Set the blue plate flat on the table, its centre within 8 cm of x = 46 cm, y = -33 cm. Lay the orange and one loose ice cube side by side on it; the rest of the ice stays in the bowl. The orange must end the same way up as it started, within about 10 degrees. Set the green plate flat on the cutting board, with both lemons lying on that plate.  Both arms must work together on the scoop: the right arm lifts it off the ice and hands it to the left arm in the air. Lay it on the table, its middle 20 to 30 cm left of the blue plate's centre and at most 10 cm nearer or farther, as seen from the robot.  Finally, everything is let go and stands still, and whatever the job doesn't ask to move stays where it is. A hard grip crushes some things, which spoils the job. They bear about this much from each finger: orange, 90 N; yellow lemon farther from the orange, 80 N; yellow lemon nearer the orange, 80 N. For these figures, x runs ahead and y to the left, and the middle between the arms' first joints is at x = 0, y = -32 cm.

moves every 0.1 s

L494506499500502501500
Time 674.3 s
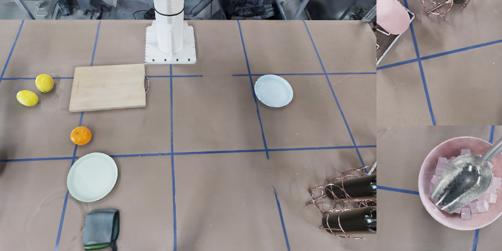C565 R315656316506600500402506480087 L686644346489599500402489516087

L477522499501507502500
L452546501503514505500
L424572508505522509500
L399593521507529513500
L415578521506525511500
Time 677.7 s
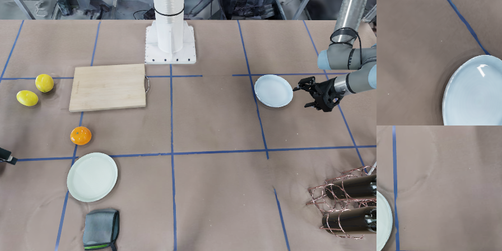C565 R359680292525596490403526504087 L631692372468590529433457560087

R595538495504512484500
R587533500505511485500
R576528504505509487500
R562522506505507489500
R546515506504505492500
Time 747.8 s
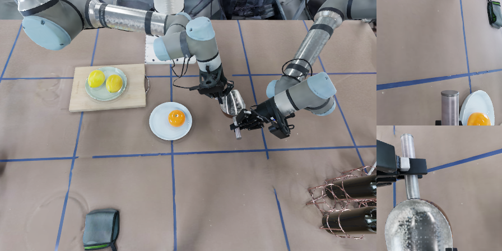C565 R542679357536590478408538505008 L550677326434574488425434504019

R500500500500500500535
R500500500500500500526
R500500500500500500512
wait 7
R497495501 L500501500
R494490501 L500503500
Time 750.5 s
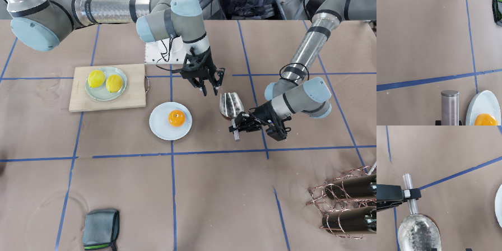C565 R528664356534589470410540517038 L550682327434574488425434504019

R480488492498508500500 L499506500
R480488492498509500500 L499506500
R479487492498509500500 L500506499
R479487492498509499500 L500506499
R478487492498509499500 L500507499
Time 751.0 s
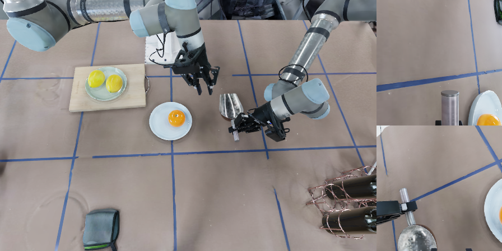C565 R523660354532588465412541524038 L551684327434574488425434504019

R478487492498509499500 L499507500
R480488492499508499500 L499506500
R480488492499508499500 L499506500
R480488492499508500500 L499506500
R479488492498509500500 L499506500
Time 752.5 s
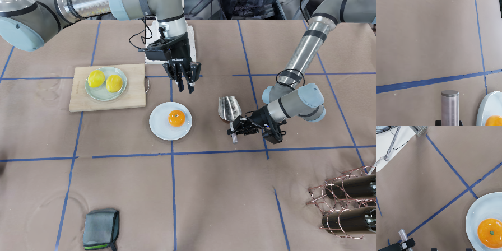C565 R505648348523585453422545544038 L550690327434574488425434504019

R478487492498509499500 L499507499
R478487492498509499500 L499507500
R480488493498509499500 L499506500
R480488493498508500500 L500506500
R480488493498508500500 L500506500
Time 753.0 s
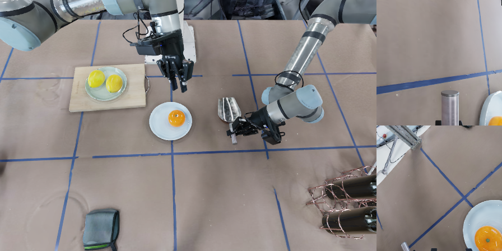C565 R499644346520584449427547549038 L550692327434574488425434504019

R479487492498508500500 L500506500
R479487492498509499500 L499506499
R478487492498509499500 L499507499
R478487492498509499500 L499507499
R478487492498509499500 L499507500
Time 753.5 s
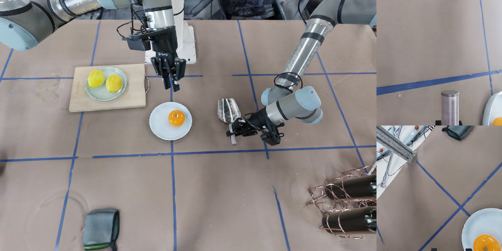C565 R493640344516583446432548555038 L551694327434574488425434504019

R480488493499508499500 L499506500
R480488493499509500500 L499506500
R480488493499509500500 L499506500
R479487493498509500500 L499506500
R479487492498509499500 L499506500
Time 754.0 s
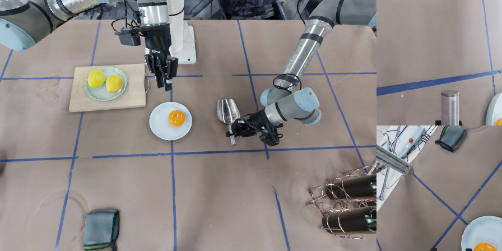C565 R487637342511582444437550560038 L550696327434574488425434504019

R478486492498509499500 L500506499
R478487492498509499500 L500506499
R478487492498509499500 L500507499
R480488493498508499500 L499506500
R485491495499506500500 L499505500
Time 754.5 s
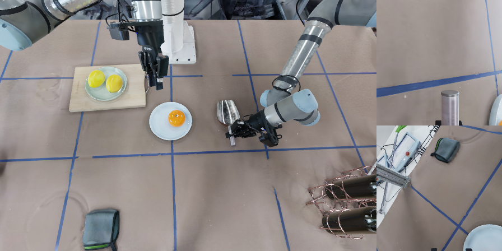C565 R481633340507581441443552564038 L551698327434574488425434504019

R489494496499504500500 L499503500
R494496498 L499502500500500500519
R496498498 L499501500500500500519
R498499499 L499500499500500500519
R498500499 L499500499500500500519
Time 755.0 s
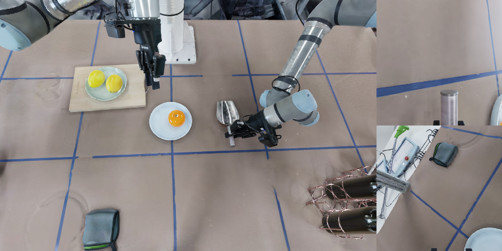C565 R479632340506580441445552565038 L550699327434574488425434504031

L499500499500500500514
hold
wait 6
R483488494498507499500 L510488502
R465477488497515499500 L519477504
R449466483495522498500 L525466505500500500507
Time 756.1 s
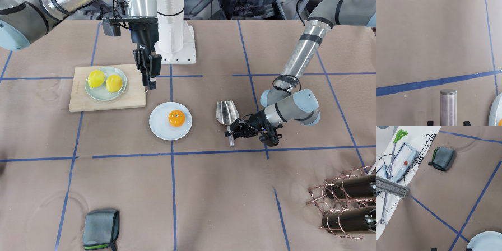C565 R475629338503580440448553567038 L552697327434574488425434504038

R437459480494527497500 L528459504500500500507
R432455478494529497500 L526455504500500500518
R429453478494530497500 L523453504500500500518
R428452478494530497500 L521452504500500500522
R428451478493531497500 L519452503500500500521
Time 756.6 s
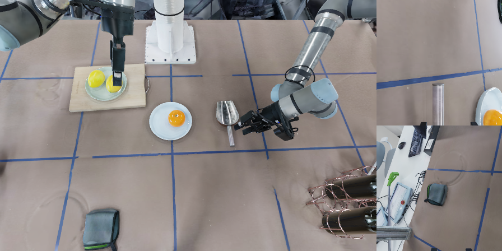C565 R455616331486576436472558576038 L559684328434574489425434504055

R428451478493531497500 L518452503500500500523
R428451478493531497500 L517452503500500500521
R428451478493531497500 L516452503500500500524
R428452478493531497500 L516452503500500500522
R445463484495523497500 L512464502500500500513
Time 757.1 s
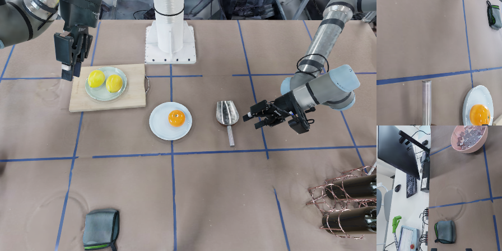C565 R433602324468572439498564576038 L563669329434574489425434504081

R463475489497516498500 L509475502500500500511
R480485495498509498500 L506486501
R491492498499504499500 L504493501
R497496499 L502496500
R499498500 L502498500
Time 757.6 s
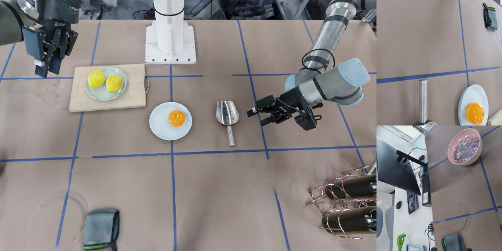C565 R426597322462571441507566575038 L565665329434574489425434504087

L501499500
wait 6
R500502497
R497510491500502500500
R492521480499504500500
R483537467499506500500
R472552454498509500500
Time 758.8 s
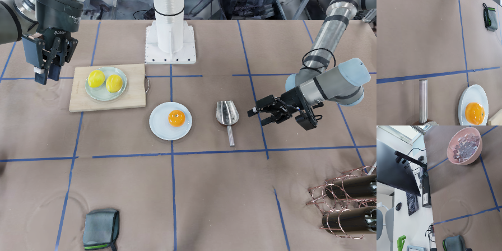C565 R424601318461571441509567574038 L565665329434574489425434504087

R458568442498511499500
R441582433498513499500
R449568447498510499500
R433577444498511499500
R414585443497513499500
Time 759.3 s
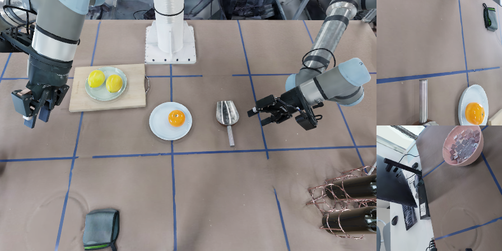C565 R410622301455570444518568571038 L565665329434574489425434504087

R427569455498510500500
R406579453498512499500
R386586456497513499500
R405570466498511499500
R384577470497512499500
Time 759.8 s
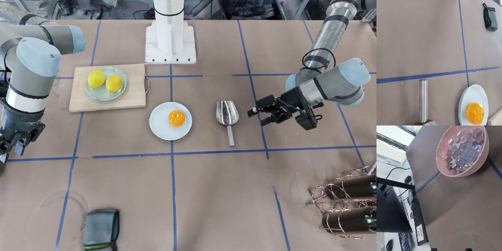C565 R382646287449569448527570566038 L565665329434574489425434504087

R412556481498509499500
R392563484498510499500
R375566490498511499500
R396554494498509499500
R384555500498510499500
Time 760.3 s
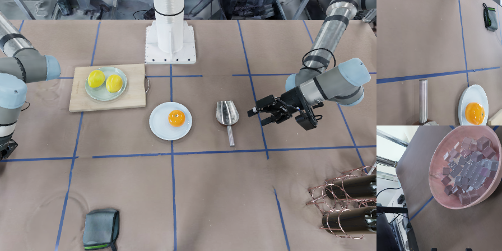C565 R351664282445569452535571561038 L565665329434574489425434504087

R382553507498510499500
R407541508498508500500
R408538512498508500500
R420532513498507500500
R434525512499506499500
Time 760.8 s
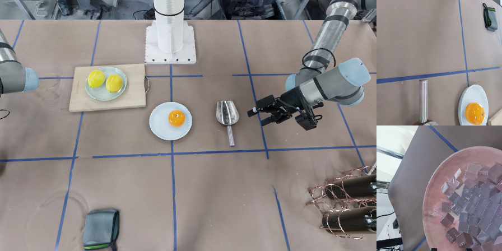C565 R322677284442568456540572557038 L565665329434574489425434504087

R453518509499504499500
R471511506
R484506504
R491503502
R495502501
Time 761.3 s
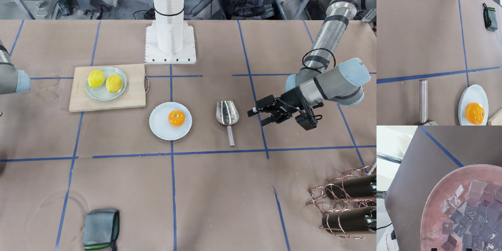C565 R313680286441568457542572555038 L565664329434574489425434504087

R497501501
R498501501
R498501501
R498501501
R498501501
hold
R495504498
R491508496
R488511494
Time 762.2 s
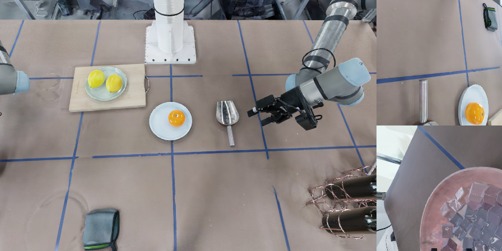C565 R312681286441568457543572555038 L565664329434574489425434504087

R486513492
R485514491
R485515490
R487513491
R487513490501500501500
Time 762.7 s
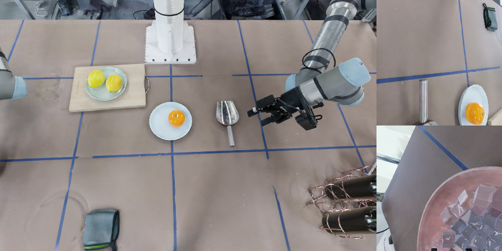C565 R307685283441568457543572555038 L565664329434574489425434504087

R488513490
R488514489
R488515488
R487516488
R487516487
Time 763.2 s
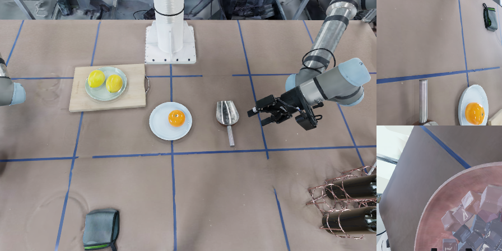C565 R303690280440568458542572555038 L565664329434574489425434504087

R489514489
R492511490
R494509492
R496507493
R497505494
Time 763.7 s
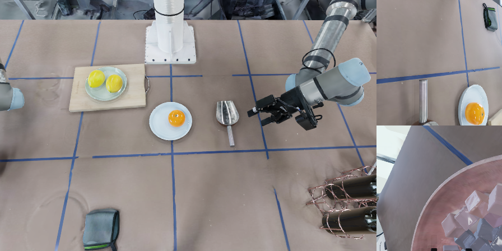C565 R300694278440568458542572555038 L565664329434574489425434504087

R499504495
R499503496
R500502497
R500501498
R501500498500500500462
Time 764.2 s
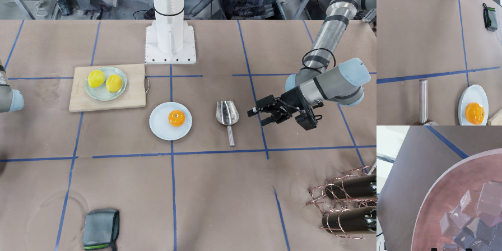C565 R299694277440568458542572555038 L565664329434574489425434504087

R501500499500500500462
R501500499500500500462
hold
R501499499500500500472
R502500500500500500479
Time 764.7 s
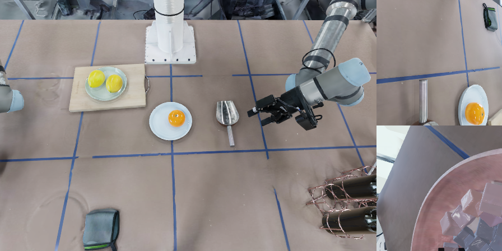C565 R299694277440568458542572555021 L565665329434574489425434504087

R502500500500500500479
R502500500500500500479
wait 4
R509482509
R517463519
R526448529501499499490
R532438535502498499490
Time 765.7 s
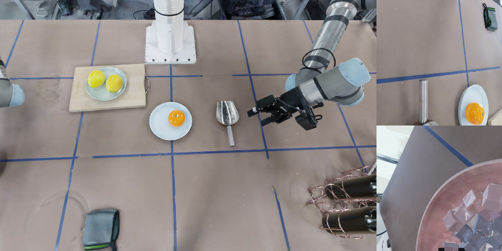C565 R303688280440568458542572556020 L565665329434574489425434504087

R544437535507494498490
R553439533511490497490
R561444531514487496490
R566447529517485495490
R569449528518485494490
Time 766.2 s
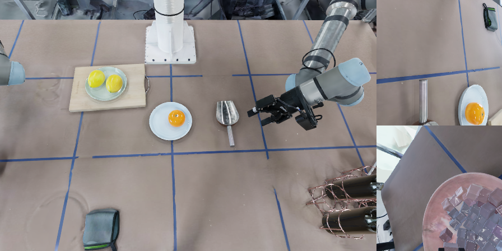C565 R320670290447575460538563567020 L565665329434574489425434504087

R571450528519484494490
R572450527519484494490
R555461520514488495490
R555461520514488495490
R538472514510491497490
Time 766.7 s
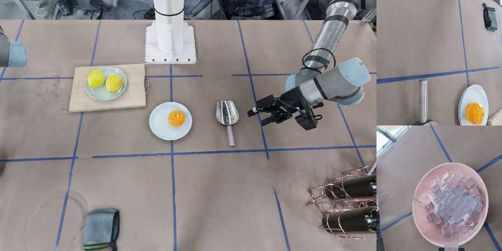C565 R339657297457584467530548582020 L565665329434574489425434504087

R526481510507494498490
R515488505504496499490
R507494502
R503496500
R500498500
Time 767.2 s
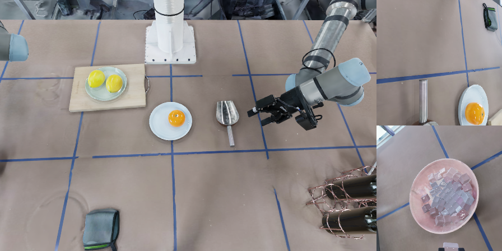C565 R345654299459586469527543586020 L565665329434574489425434504087

R499498499
R499498499
R499499499
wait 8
R509505499501499499490
R537518497503497499490
R580537496507493497490
R633559501512489496490
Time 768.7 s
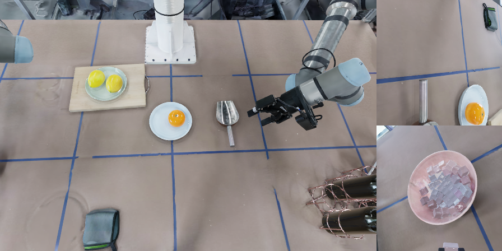C565 R353657298461587470525541587020 L565665329434574489425434504087

R618552503510490496490
R656564516514487495490
R620549517511490496490
R659560535514488495490
R624545531511491497490
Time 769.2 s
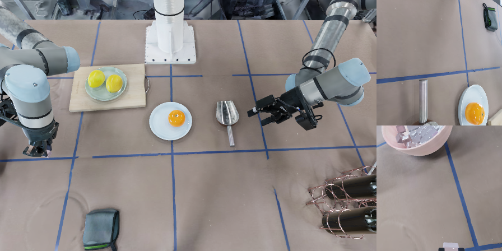C565 R394674301469592477516529594020 L565665329434574489425434504087

R594534526508493498490
R627541547512490497490
R600531540509492497490
R645540567514489496490
R615531557511492497490
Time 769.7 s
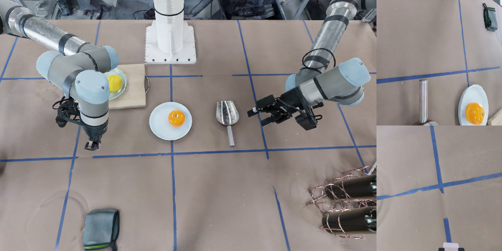C565 R429685313473595485508518598020 L565665329434574489425434504087

R587523545508494498490
R609524565511492497490
R627524584513491497490
R610520574511492497490
R582514558508494498490
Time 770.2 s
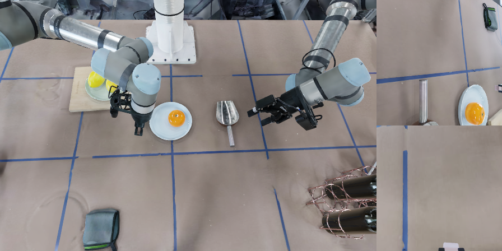C565 R462692332477597493500507600020 L565665329434574489425434504087

R576511559508494498490
R563508552507495499490
R548506541505496499490
R532503529504497499490
R518502517
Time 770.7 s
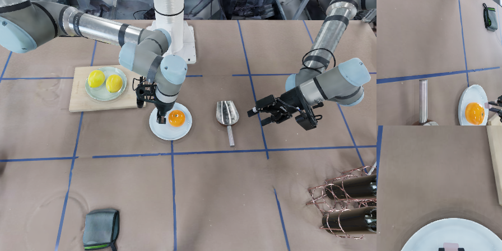C565 R479694345479598498495501600020 L565665329434574489425434504087

R509501510
R505501506
R503501504
R502501504
R501501503
R501501503
R501501503
R501501503
R501501503
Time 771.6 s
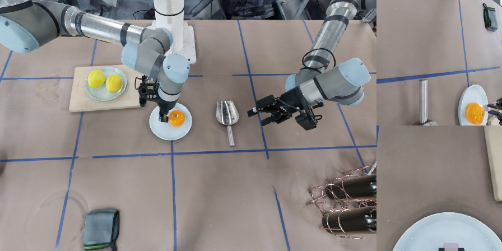C565 R481695347480598499494500600020 L565665329434574489425434504087

R501501502
hold
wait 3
R499506499
R499511499499501501490
R500517499
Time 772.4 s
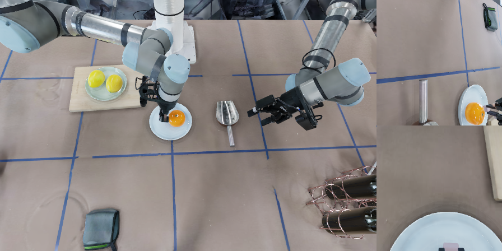C565 R481696347479598499494500600020 L565665329434574489425434504087

R500521499
R500523500
R500518500
R500512500
R500507500500500500514
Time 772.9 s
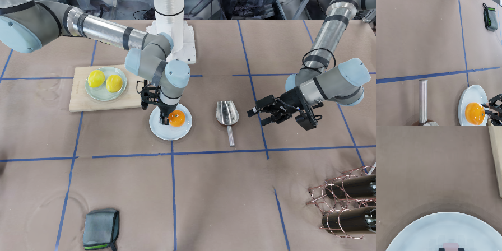C565 R481701347479598499495500600020 L565665329434574489425434504087

R500503499500500500514
R500502499500500500514
R499502500500500500514
R499501500500500500513
hold
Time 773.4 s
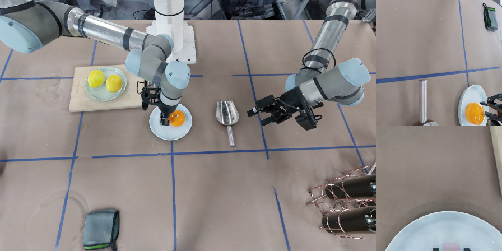C565 R481702347479598499495500600034 L565665329434574489425434504087

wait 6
R498476500
R497454501
R487435504500500500517
R477424506500500500517
R466421511500500500535
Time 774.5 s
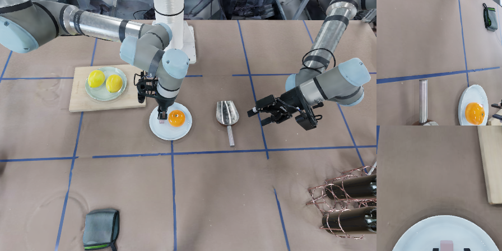C565 R478689348479598499495500600039 L565665329434574489425434504087

R458420514500500500536
R465439511500500500540
R463440512500500500536
R461439513500500500526
R469452510500500500518
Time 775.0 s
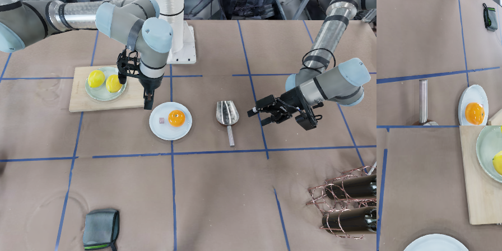C565 R467669352479598499495500600082 L565665329434574489425434504087

R477465507500500500509
R486480504
R493490501
R497496500
hold
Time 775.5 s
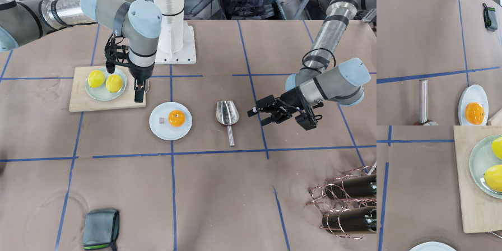C565 R462661354479598499495500600087 L565665329434574489425434504087

R502502498
R503504498
R504504498
R504505498
R504505498
R504505498
R504505498
R504505498
R504505498
R504504499
